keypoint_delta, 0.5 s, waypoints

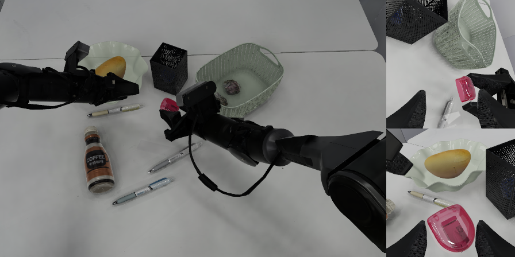R -46 580 394, -67 41 62, 72 17 67, 41. L -142 540 413, 79 52 32, 61 -73 -31, 44. Camera 695, 0 86 51, 100 0 0

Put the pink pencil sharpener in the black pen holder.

R483523501498451517476440504 L501504497506493494504502497
